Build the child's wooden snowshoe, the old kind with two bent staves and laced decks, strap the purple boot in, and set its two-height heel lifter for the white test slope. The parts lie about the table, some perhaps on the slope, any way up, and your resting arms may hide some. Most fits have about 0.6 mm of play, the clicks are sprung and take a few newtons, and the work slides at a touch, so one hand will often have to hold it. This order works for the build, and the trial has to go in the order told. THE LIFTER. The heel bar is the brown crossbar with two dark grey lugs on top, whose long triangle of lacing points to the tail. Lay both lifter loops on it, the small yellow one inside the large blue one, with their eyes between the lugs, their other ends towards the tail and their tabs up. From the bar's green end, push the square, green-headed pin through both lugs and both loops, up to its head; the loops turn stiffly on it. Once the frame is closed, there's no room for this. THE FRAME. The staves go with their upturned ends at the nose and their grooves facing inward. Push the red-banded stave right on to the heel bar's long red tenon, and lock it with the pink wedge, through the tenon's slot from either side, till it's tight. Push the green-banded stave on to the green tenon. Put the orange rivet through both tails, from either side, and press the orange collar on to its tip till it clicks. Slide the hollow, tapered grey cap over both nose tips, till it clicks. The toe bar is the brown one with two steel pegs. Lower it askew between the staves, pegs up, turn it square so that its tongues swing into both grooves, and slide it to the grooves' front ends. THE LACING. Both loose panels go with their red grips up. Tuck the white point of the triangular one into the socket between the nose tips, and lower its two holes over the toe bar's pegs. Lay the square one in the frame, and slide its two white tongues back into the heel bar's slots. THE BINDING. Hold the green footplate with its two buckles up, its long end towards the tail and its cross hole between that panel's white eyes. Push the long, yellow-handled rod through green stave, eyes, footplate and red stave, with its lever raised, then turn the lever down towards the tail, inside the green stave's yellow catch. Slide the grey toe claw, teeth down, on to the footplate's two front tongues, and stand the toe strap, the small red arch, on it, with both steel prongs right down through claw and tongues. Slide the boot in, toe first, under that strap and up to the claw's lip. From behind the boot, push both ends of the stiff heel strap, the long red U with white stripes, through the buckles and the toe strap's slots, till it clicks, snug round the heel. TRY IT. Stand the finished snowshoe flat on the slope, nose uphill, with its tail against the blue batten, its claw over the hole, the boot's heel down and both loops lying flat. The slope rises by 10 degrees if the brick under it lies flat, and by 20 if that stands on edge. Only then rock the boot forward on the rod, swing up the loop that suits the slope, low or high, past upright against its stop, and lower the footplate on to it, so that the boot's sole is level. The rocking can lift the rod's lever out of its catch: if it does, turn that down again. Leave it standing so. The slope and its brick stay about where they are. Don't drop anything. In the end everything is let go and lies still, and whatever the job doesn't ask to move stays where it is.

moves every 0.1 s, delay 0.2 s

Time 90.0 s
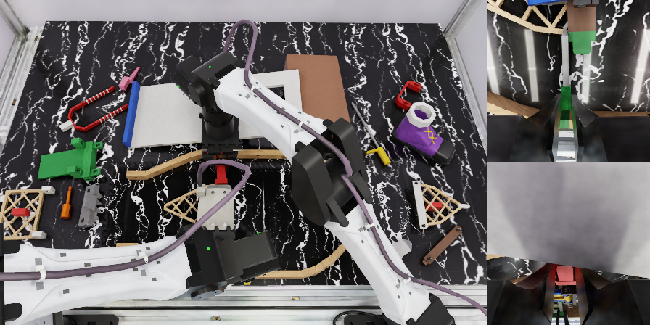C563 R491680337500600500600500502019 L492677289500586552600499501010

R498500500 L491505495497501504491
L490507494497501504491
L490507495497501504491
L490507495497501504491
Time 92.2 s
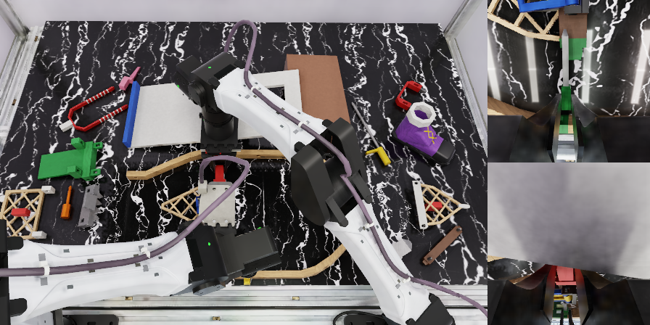C563 R491681337499600499600501500019 L491678289498587550600502500010

R499501502 L508497507502499497491
L508496506502499497491
L508496506502499497491
L507496505502500497491
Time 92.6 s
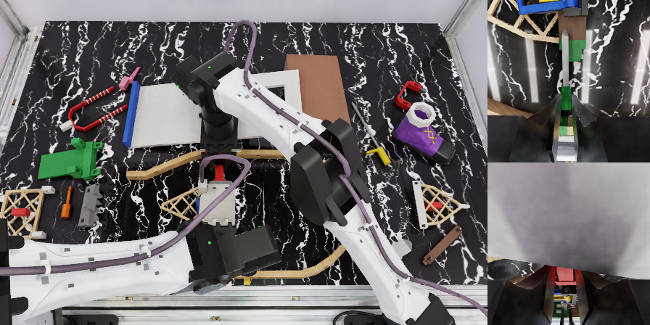C563 R490681337499600499600501500019 L491678290498587550600502501010

L505497503
L503497502
L501497501
L500497501
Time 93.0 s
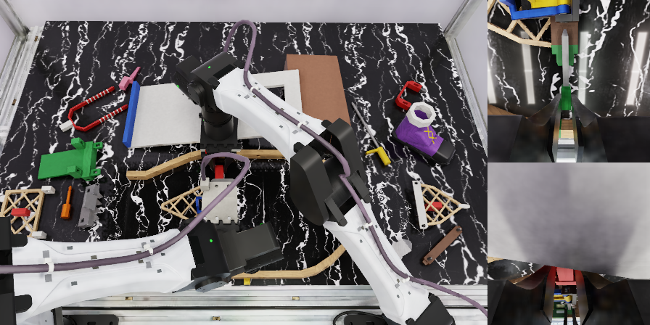C563 R490681337499600499600501500019 L493678291500586551600499501010

L499498501
L499498501
L499498501
L499498501
L499498500
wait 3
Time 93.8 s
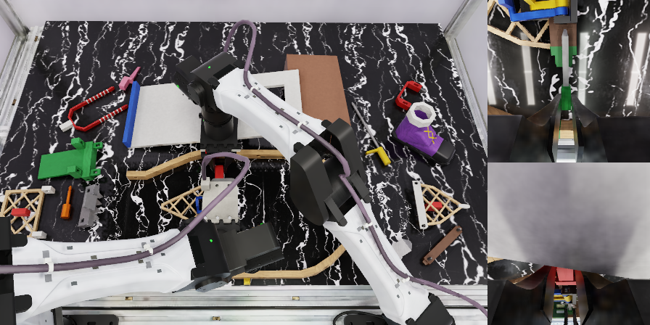C563 R490681337499600499600501500019 L493678291500586551600500501010

hold
hold
hold
hold
